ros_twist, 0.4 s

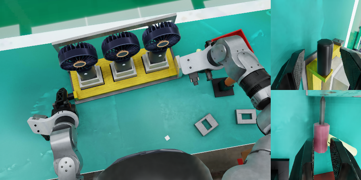R 316 -209 14, 14 18 -97, 98 9 16, 18. L 287 185 32, 77 7 -64, 64 5 77, 48. Camera 98 16 731, 24 -4 -97, -17 -99 0

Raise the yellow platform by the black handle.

right_twist: {linear: {x: 0.009, y: -0.003, z: 0.058}, angular: {x: 0.00, y: 0.00, z: 0.00}}
right_gripper: {position: 0.000}
left_twist: {linear: {x: 0.000, y: 0.000, z: 0.000}, angular: {x: 0.00, y: 0.00, z: 0.00}}
left_gripper: {position: 0.048}
